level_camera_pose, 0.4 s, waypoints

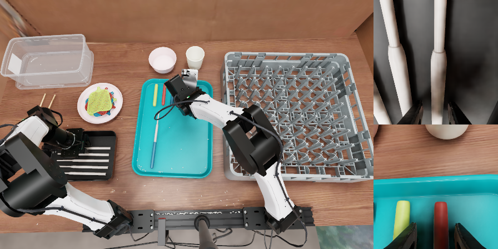R 5 766 422, 6 74 67, 99 1 -10, 30. L -387 776 179, 18 98 -1, 0 1 100, 23. Camera 793, 0 94 33, 100 1 0
R501691356506574567599501490030 L403694295518598499500501600023

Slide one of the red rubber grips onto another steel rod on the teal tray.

R503695353508576565599498489018 L403695295518598498501502600013
